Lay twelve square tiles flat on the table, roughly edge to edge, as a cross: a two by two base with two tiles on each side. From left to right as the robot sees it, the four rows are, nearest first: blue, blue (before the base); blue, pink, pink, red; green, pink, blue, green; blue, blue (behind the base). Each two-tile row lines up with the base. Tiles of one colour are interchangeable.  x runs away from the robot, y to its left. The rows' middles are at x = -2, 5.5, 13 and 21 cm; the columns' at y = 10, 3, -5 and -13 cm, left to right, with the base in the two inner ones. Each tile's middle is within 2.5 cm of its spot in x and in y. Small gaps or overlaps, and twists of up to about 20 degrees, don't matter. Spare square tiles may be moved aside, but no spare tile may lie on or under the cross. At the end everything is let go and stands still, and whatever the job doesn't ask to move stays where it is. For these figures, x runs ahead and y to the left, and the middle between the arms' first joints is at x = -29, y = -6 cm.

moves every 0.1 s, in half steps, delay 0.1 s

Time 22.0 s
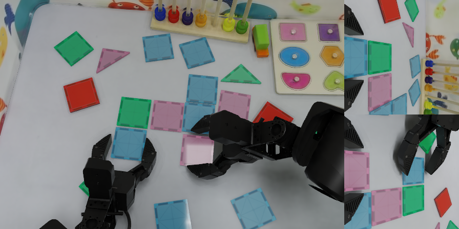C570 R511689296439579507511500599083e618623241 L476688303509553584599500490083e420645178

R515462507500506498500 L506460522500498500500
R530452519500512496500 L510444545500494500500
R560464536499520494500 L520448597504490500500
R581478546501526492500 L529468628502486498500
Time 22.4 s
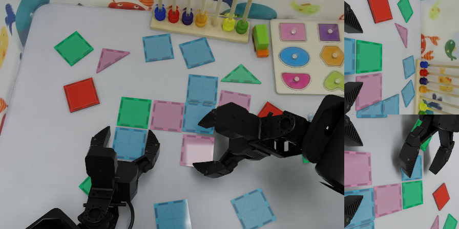C570 R516682298441580509516501599088e620620241 L477682309506554584600501493087e424650184

R593492549499530490500 L532482642502486498500
R589496546497530490500 L534488639502486500500e563538647
R591502549497532490500 L534498639502486500500e550518646
R591504549495532490500 L534500641502486500500
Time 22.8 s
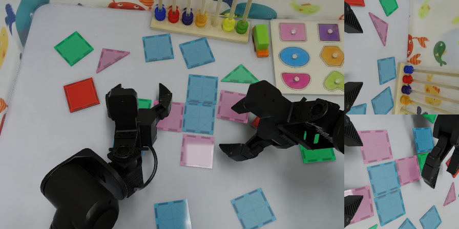C570 R533681307450584520537500593088e624617238 L483679336497553585600500504087e440660210

R593510547495532490500 L534508637500486500500
R591510549495532492500 L534510637500486500500e553476629
R568514534495522494500 L524514600500490500500e524474600
R544516522498514496500 L514516563500494502500
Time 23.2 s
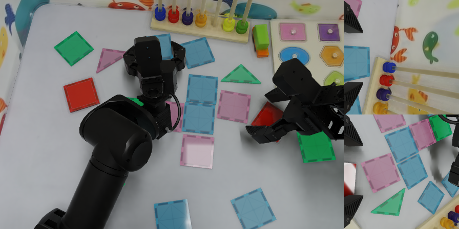C570 R551683317460588527556500583088e625616236 L489681363488553584599499514087e451659234

R519510508498506498500 L509514525
R506504503 L505504508e495496513
Le491498507
hold
